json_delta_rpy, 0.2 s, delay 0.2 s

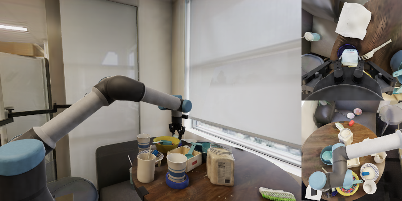R 787 296 59, 0 0 -100, 26 -97 0, 48. Camera 161 -549 409, 44 89 -8, 90 -44 -1

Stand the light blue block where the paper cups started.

{"arm": {"position": {"x": 4.1, "y": 1.6, "z": 22.7}, "rotation": {"roll": 0.0, "pitch": 0.1, "yaw": 0.0}, "grip": 0.09}}
